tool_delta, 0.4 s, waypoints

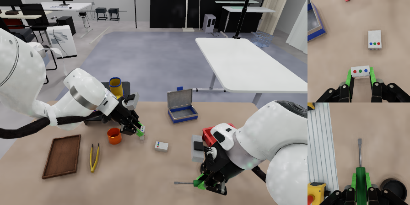R 162 533 273, -36 93 3, 9 0 100, 19. L -52 544 506, 66 75 -5, -10 2 -100, 34. Camera 599, 1 61 79, 100 -1 0

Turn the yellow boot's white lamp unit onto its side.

R500500500500500500481 L489504510500506498466
